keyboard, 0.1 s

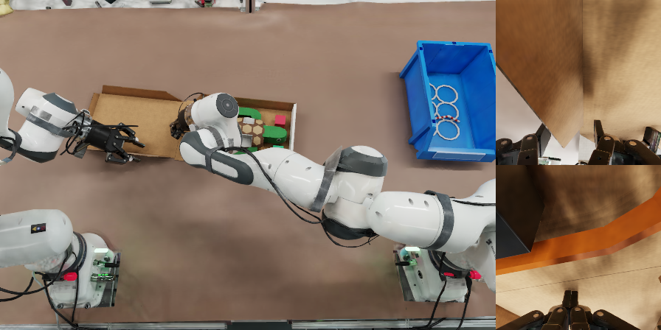R -265 1018 537, -60 77 24, -37 0 -93, 1. L -365 996 425, 72 68 -13, 11 8 99, 49. Camera 1036, 0 93 36, 100 0 0

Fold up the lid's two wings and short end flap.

R> x1
